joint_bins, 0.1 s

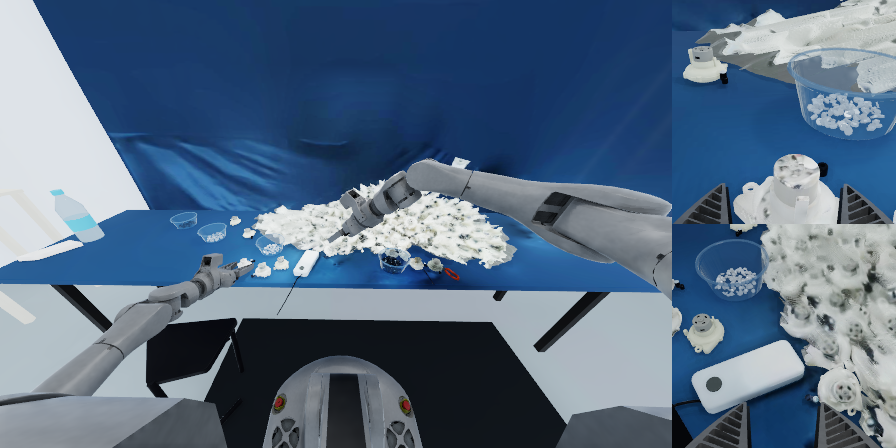R joints 7 -43 -77 -99 88 -54 -8, 487 35 170, 43 51 -74, 77 -64 0, 43. L joints 77 44 -2 -83 -39 14 -14, 503 445 2, 90 -13 -43, -13 -99 1, 71. Base. Camera -120 23 589, 86 1 -51, 2 -100 0

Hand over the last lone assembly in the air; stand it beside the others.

128 128 128 128 128 128 128 96 128 128 128 128 128 128 128 177 128 128 128
